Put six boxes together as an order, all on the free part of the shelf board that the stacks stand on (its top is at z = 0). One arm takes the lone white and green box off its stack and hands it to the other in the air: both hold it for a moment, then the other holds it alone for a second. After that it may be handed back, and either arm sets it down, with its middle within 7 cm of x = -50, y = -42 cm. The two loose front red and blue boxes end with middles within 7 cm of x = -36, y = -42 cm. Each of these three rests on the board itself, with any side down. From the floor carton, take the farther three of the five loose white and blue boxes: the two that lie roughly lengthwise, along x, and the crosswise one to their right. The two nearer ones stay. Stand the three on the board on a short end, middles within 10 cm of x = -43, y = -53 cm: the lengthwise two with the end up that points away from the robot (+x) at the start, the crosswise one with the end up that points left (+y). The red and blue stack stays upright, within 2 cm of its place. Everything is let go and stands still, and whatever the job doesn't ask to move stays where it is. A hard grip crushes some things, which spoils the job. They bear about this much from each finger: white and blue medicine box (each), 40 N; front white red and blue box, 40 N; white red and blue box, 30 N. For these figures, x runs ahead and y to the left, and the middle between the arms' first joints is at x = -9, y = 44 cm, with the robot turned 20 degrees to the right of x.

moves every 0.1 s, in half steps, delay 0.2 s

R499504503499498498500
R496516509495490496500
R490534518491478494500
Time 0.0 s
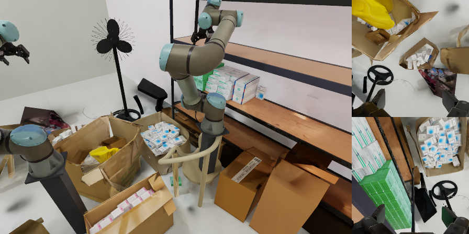C535 R537582577484586548407503462088 L290584483486588546406502467087

R484552527485464491500
R474570535481452488500
R466588540476442484500
R456606539476432484500
R445622536473424484500
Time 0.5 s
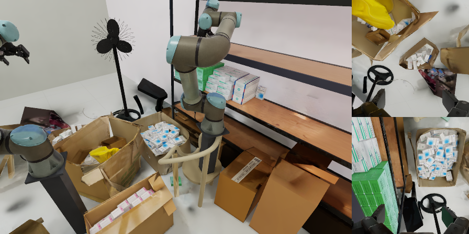C535 R533592582480592535419504441088 L290584483486588546406502467087

R435636531472416485500
R425646523470410486500
R420654512469406488500
R416660498469406491500
R415662484468406494500
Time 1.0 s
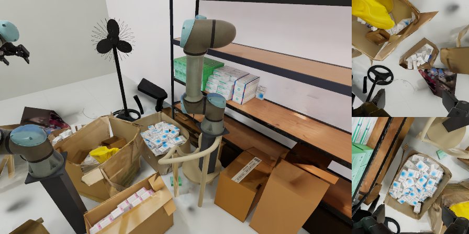C535 R519622589480598500470494405088 L290584483486588546406502467087

R417660472467408497500
R423654463467412499500
R432644455468420501500
R441630450471428502500
R452612450473436502500
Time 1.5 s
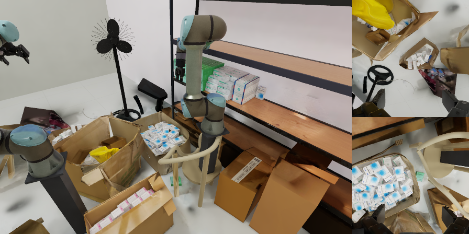C535 R501657584496594466538470413088 L290584483486588546406502467087

R461592456478448502500
R475568466482462502500
R484542477490478499500
R494518490496490500500
R498506497
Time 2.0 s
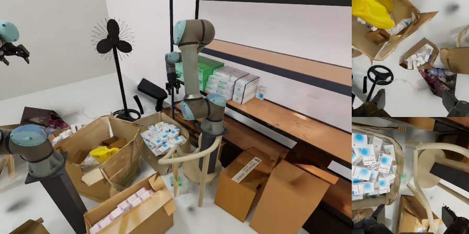C535 R492679574512586451570457443088 L290584483486588546406502467087

hold
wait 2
R498506504500496500500
R486520511499488503500
R468542520498476508500
R449568527496464512500
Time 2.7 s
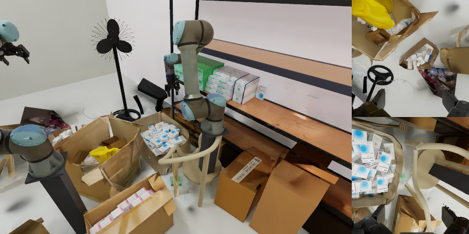C535 R491681573514586450572457446088 L290584483486588546406502467087

R435592531494452518500
R422614530493442519500
R411634524492436521500
R403654515490430522500
R401670503489426523500
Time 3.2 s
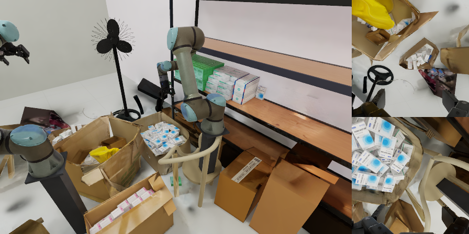C535 R478700579520586453590465475088 L290584483486588546406502467087

R401680488488424522500
R405686476488426522500
R414686464485428521500
R424680453484430519500
R439668446484436517500
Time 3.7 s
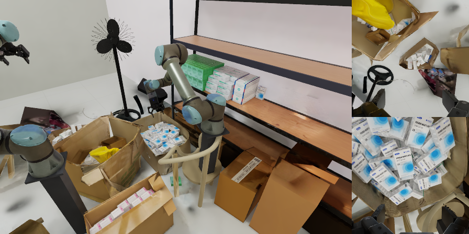C535 R457738578530586460593482531088 L290584483486588546406502467087

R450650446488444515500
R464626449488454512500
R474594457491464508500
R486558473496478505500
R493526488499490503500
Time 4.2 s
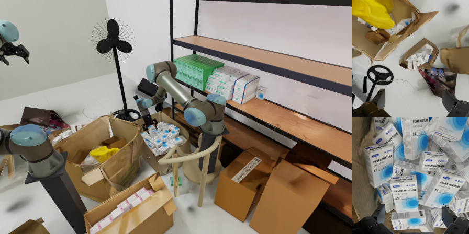C535 R445772567537586465571498570088 L290584483486588546406502467087

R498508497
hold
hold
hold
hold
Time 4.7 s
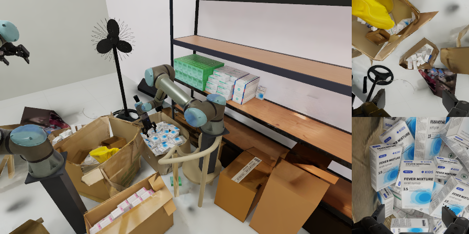C535 R443778565537587467566500575088 L290584483486588546406502467087

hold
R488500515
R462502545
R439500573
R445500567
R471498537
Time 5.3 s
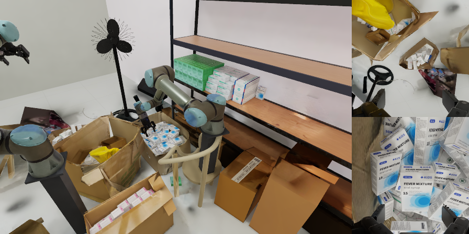C535 R439778569537587467566500575088 L290584483486588546406502467087

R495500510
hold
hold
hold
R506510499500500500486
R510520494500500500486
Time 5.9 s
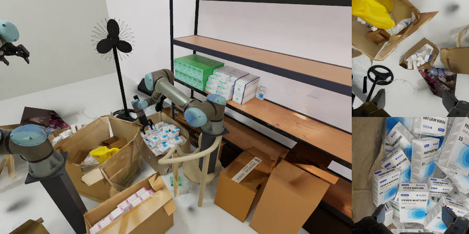C535 R434778575537587467566500575088 L290584483486588546406502467087

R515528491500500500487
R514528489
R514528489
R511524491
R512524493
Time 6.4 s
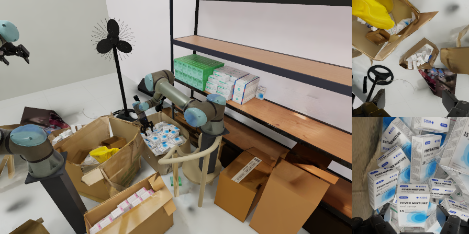C535 R436782574537587467566500575074 L290584483486588546406502467087

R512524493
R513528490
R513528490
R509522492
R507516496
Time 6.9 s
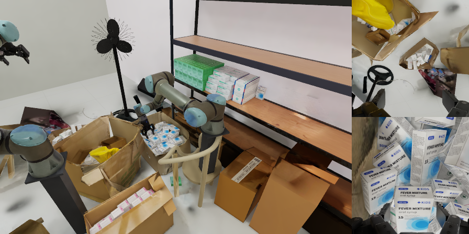C535 R439788572537587467566500575074 L290584483486588546406502467087

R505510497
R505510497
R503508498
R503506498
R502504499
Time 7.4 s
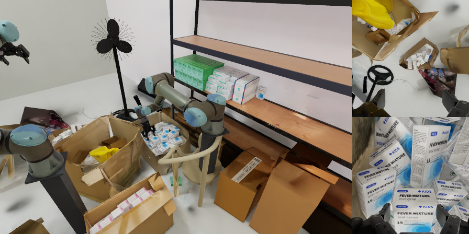C535 R440791570537587467566500575074 L290584483486588546406502467087

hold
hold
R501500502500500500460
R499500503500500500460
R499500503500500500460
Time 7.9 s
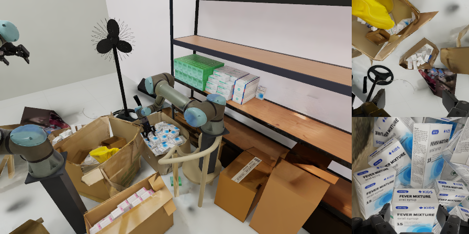C535 R441792570537587467566500575074 L290584483486588546406502467087

R500500500500500500460
R502500499500500500460
R502500499500500500460
R498498501500500500460
hold
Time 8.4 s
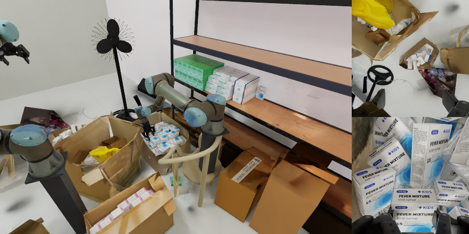C535 R441792570537587467566500575055 L290584483486588546406502467087

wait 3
R500488500
R500476500
R500466500
R500466500
R500466500
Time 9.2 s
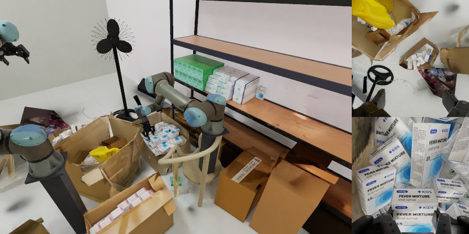C535 R441790570537587467566500575055 L290584483486588546406502467087

R500466500
R500464500
R500470500
R500484500
R500496500
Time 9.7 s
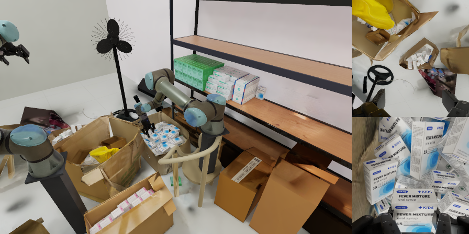C535 R441782570537587467566500575055 L290584483486588546406502467087

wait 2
R505496504
R522486517503500498490
R550470535507498496490
R580452557513498494490
R606434569516498492490
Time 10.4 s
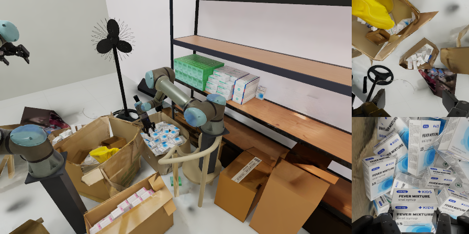C535 R443780572538587468566499575055 L290584483486588546406502467087

R632418576520498490490
R657402575520498487490
R680388570523498484490
R700376557523500481490
R716364541526500477490
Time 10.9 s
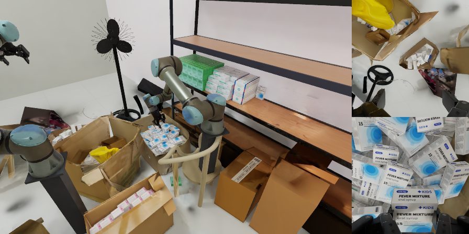C535 R471763587545587480564484575055 L290584483486588546406502467087

R728356519525502475490
R734348494524502471490
R733344466522504470490
R726340440519506467490
R713342415517508466490
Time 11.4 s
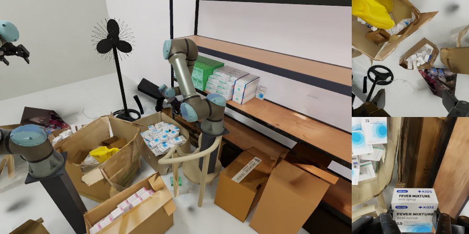C535 R520732591562579496559458569055 L290584483486588546406502467087

R696346395516508464490
R675354380514508466490
R653364370511510468490
R628376369507510470490
R604392372506510472490
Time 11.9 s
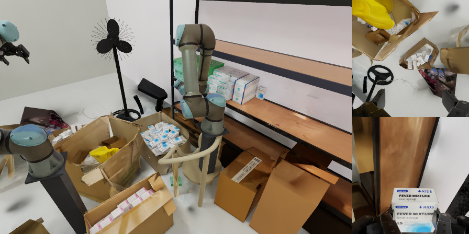C535 R569694567582558500547434559055 L290584483486588546406502467087

R580408382504510476490
R558426400503508479490
R541444425502506485490
R523468453501504490490
R511486479
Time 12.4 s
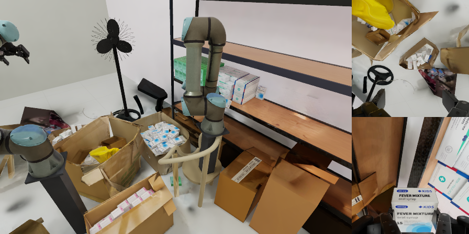C535 R586676543590543496538425554055 L290584483486588546406502467087

R502496496
hold
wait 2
R504500500503502501490
R513502499509508504490
R528504499519516507490
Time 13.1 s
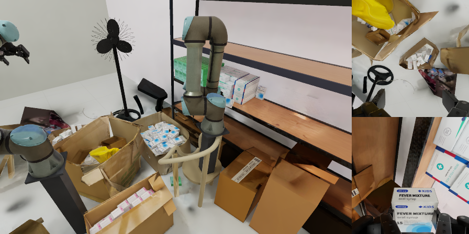C535 R588673539591540494537424553055 L290584483486588546406502467087

R542504500528526511490
R557500498538534512490
R572496498547538511490
R585488497554542507490
R596480492557542505490
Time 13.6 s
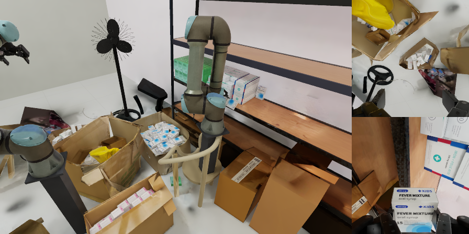C535 R597673539587548488549418530055 L290584483486588546406502467087

R605468484560542498490
R612456476560540491490
R613446466559538485490
R611438455556536480490
R606430446550532474490
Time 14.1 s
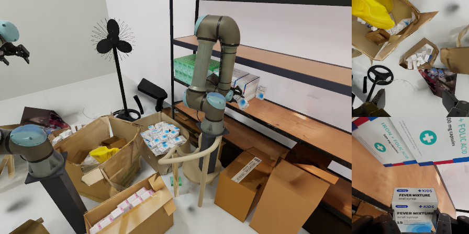C535 R619666536583554484550417475055 L290584483486588546406502467087

R593426440541528472490
R578430440533524473490
R560438444526520474490
R544452457518514480490
R524470471510508486490
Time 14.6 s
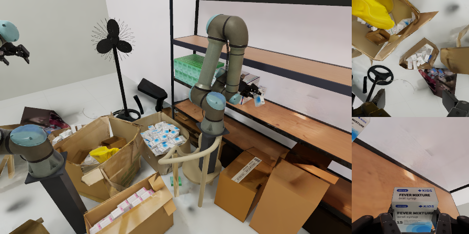C535 R641651524589543482524425438055 L290584483486588546406502467087

R509486488504504495490
R501496497
hold
hold
hold
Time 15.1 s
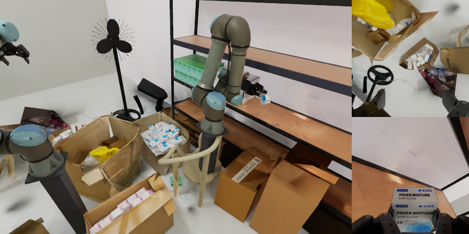C535 R645645519590537479514428432055 L290584483486588546406502467087

R506504506503498501490
R522512517508496502490
R549522533518494503490
R573534549526494505490
R592544558534492509490
R606550561540492511490
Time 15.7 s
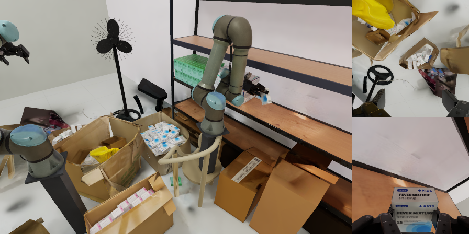C535 R650648523591539484517433428055 L290584483486588546406502467087

R615550561545490512490
R617550557550490512490
R618546550550490512490
R613542538550492512490
R603536530545492512490
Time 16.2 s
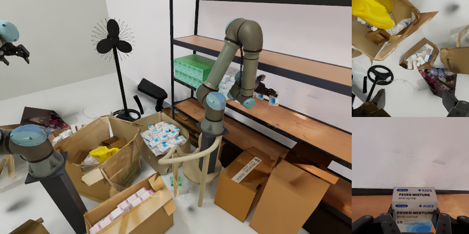C535 R674658536587549506527462412055 L290584483486588546406502467087

R590528520542494511490
R574522513534494509490
R555516506527496509490
R533510501518498506490
R514504500508500502490
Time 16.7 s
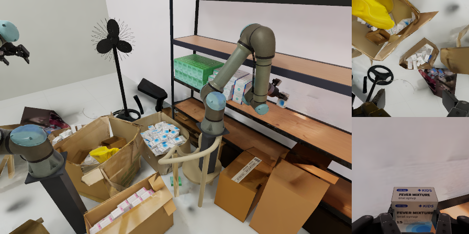C535 R695665542582550527534494406055 L290584483486588546406502467087

R503502498
hold
hold
hold
R500504500
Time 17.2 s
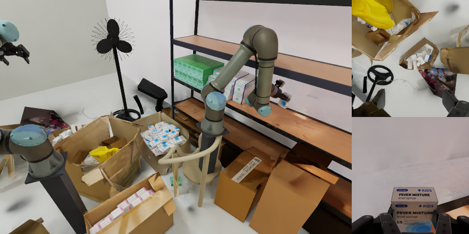C535 R698666542581550530535500406055 L290584483486588546406502467087

R500506500
R500510500
R500508500
R500508500
R500506500
R500506500
R500506500
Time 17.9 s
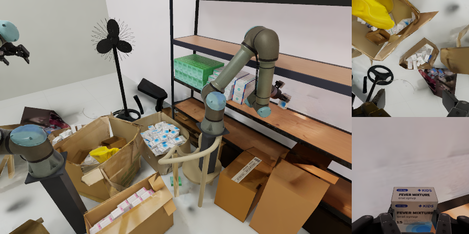C535 R698668542581550530535500406055 L290584483486588546406502467087

R500506500
R500506500
R501504502
R501506502
R502506499
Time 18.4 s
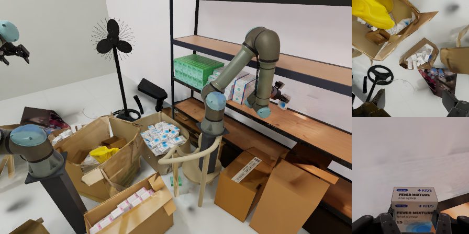C535 R698669542581550530535500406055 L290584483486588546406502467087

R500506500
R500504500
hold
hold
hold
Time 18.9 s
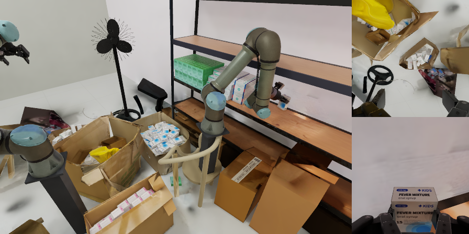C535 R698670542581550530535500406055 L290584483486588546406502467087

hold
R500500500500500500519
R500500500500500500520
R500500500500500500519
R500500500500500500515
hold
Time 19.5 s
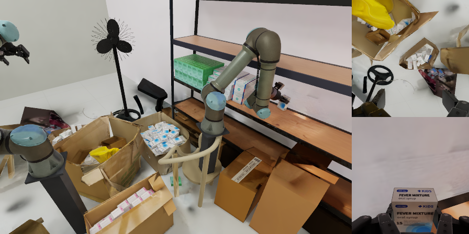C535 R698670542581550530535500406065 L290584483486588546406502467087

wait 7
R491494496
R481488493
R473482491
R475480490
R475480490
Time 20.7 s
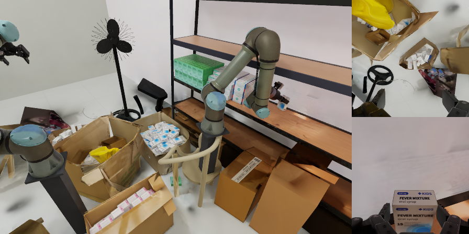C535 R696669542581550530535500406074 L290584483486588546406502467087

R475478490
R475480490
R475482490
R486490492
R493496497
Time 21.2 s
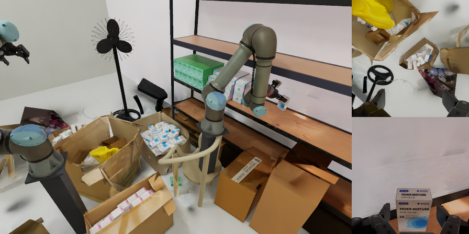C535 R691665540581550530535500406074 L290584483486588546406502467087

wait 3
R496500500497500499500
R478502502488500500500
R454504502477500500500
R427504500464502499500
R407502494454502498500
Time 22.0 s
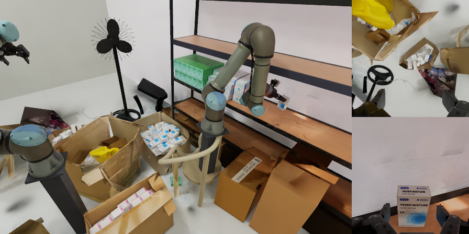C535 R687664539581551528534496406074 L290584483486588546406502467087

R391496483446502496500
R382490472443500495500
R377484461440500495500
R381476451442500494500
R389468446446500493500
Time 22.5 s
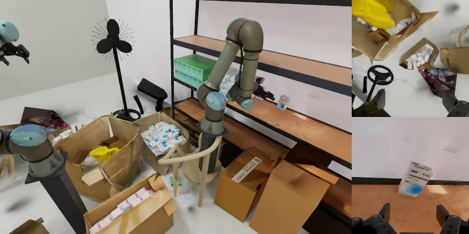C535 R665664535583556506533461414074 L290584483486588546406502467087

R406470447455500495500
R427472458465500496500
R454482472477500498500
R478492488490500499500
R495498496
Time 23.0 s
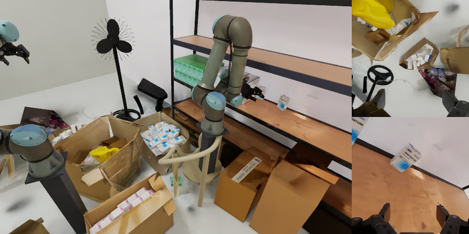C535 R643658525585551486530431434074 L290584483486588546406502467087

hold
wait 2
R496502505
R484510517495496503500
R470520535491488508500
R452532551484480512500
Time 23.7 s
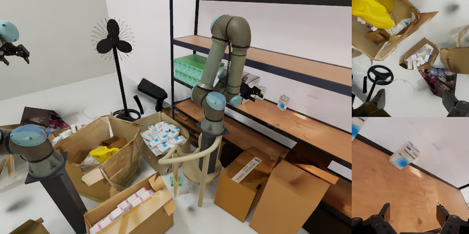C535 R641657524585550485530429436074 L290584483486588546406502467087

R434538564481474514500
R415542571474470516500
R401544573469466514500
R389540568463462513500
R382538561460458508500
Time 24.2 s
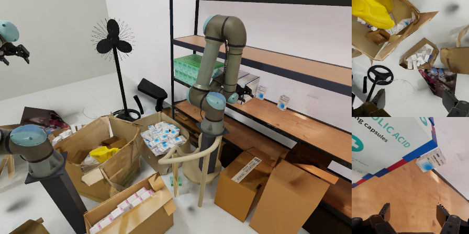C535 R628665537582557491548425454074 L290584483486588546406502467087

R376532551458456505500
R375526542457454499500
R377518534458454493500
R384510525460452489500
R393506517464454487500
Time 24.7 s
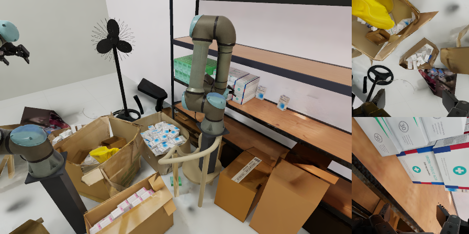C535 R601673549581559499559419497074 L290584483486588546406502467087

R403502511467458485500
R417496507473462484500
R431494503479468485500
R449494501485476488500
R468496501490486492500
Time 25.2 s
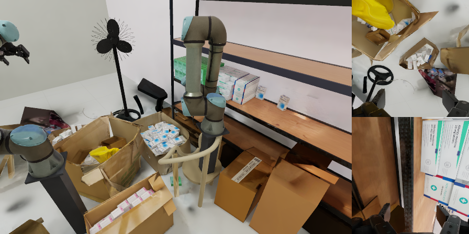C535 R579674552585552512544418537074 L290584483486588546406502467087

R487498501495494496500
hold
hold
hold
hold
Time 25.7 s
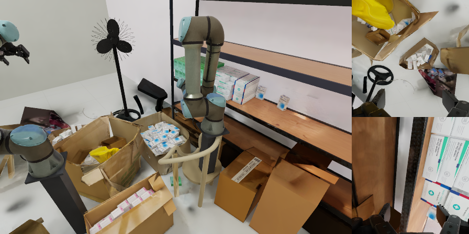C535 R573673552586549517537419545074 L290584483486588546406502467087

R497504507501498502500
R484520524499498506500
R465544550496498512500
R444568577493498519500
R424590594491498524500
R404612607489498528500
R383630612485500533500
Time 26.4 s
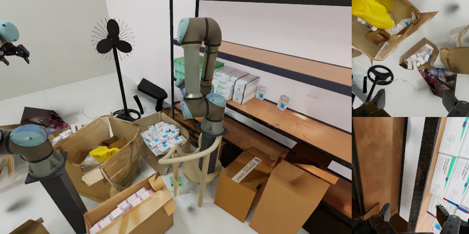C535 R567681562581556517543423548074 L290584483486588546406502467087

R365644612482502535500
R348654604481506538500
R334664589478508537500
R323668572475510536500
R316668553472512534500
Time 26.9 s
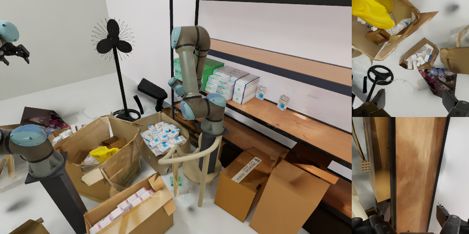C535 R538712586564577507561443555074 L290584483486588546406502467087

R315664535471514532500
R318658514471516530500
R324648496469518526500
R335636480471518522500
R348620471472518520500
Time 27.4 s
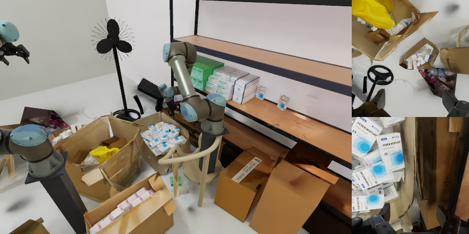C535 R497748596542589484578474557074 L290584483486588546406502467087

R368604462474516516500
R387586462477516512500
R411570463479514508500
R434552470484510505500
R460532480490506504500
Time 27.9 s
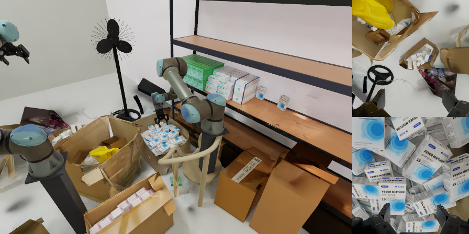C535 R466772590526588461587496548074 L290584483486588546406502467087

R481514488
R495504496
hold
hold
hold
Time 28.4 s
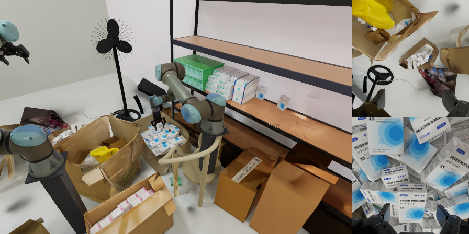C535 R459778587522587455589500545074 L290584483486588546406502467087

R503512493
R506522487
R508528483
R507528481
R507526484
R507528484
R508528483
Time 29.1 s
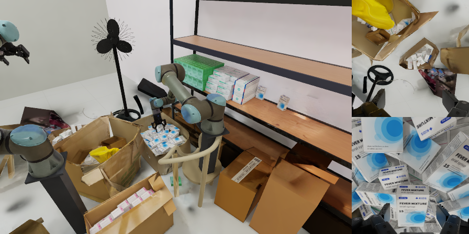C535 R460782584522587455589500545074 L290584483486588546406502467087

R508530483
R508530483
R507528484
R506522487
R505516490
